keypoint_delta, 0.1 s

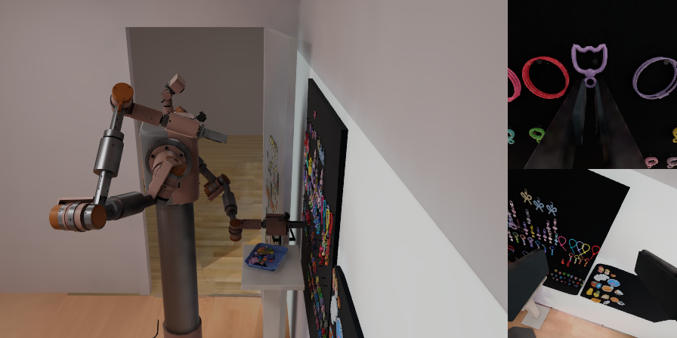R -96 372 1279, 93 35 11, 22 -27 -94, 78. L 210 905 1778, 100 1 0, 0 0 -100, 7. Camera 2194, 0 34 94, 100 0 0

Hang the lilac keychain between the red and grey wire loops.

L508502500500500507500500492
